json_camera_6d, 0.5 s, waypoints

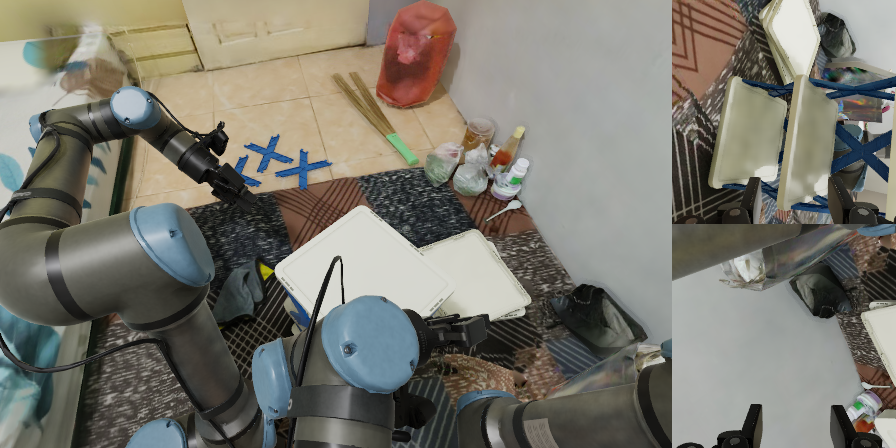R 198 146 525, 85 -3 53, -51 21 84, 48. L -207 -50 839, 77 62 16, 43 -31 -85, 48. Camera 943, 0 -58 -81
{"right": {"position": [0.198, 0.146, 0.525], "rotation": [0.134, 0.978, -0.161, -0.509, 0.207, 0.835], "gripper": 0.048}, "left": {"position": [-0.207, -0.050, 0.839], "rotation": [0.473, -0.723, 0.503, 0.426, -0.312, -0.849], "gripper": 0.048}}

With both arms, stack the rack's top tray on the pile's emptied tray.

{"right": {"position": [0.082, 0.261, 0.504], "rotation": [0.710, 0.631, -0.312, -0.125, 0.549, 0.826], "gripper": 0.048}, "left": {"position": [-0.163, 0.035, 0.714], "rotation": [0.596, -0.651, 0.471, 0.156, -0.481, -0.863], "gripper": 0.048}}
